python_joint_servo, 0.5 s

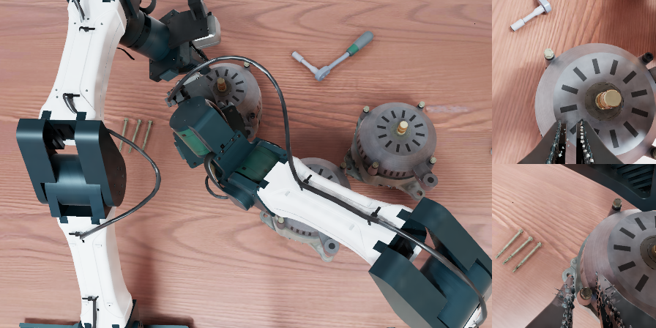R joints 54 111 80 -8 17 13, 362 152 162, 69 43 -59, 53 -85 1, 16. L joints -1 130 124 -81 39 80, 450 148 174, 5 -61 -79, -99 -14 4, 6. Camera -3 1 921, 35 8 -93, 5 -100 -7
right.servo_j([0.944, 1.940, 1.404, -0.132, 0.297, 0.227])
right.gripper.move(0.016)
left.servo_j([-0.025, 2.260, 2.157, -1.409, 0.673, 1.391])
left.gripper.move(0.006)

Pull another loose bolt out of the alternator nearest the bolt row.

right.servo_j([0.944, 1.942, 1.402, -0.129, 0.298, 0.228])
left.servo_j([-0.030, 2.269, 2.181, -1.404, 0.709, 1.413])
left.gripper.move(0.005)
